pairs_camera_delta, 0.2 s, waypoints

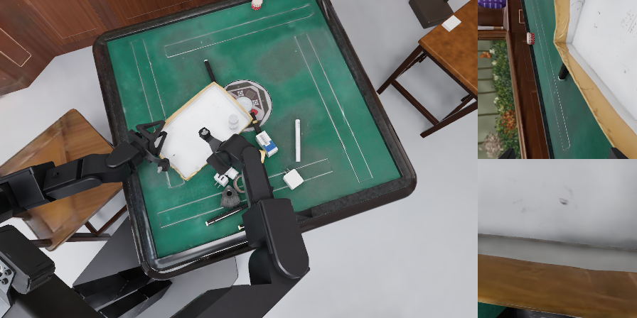R -62 12 926, -28 23 93, 67 -65 36, 36. L -226 -88 854, 57 -65 50, -10 54 83, 48. Camera 926, -1 -26 -97

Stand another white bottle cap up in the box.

R: position x=+6 y=-8 z=-13 rotation rx=-0.1 ry=+0.0 rz=-0.3 grip=-6 | L: position x=-1 y=+1 z=+0 rotation rx=-0.2 ry=-0.1 rz=+0.1 grip=-1
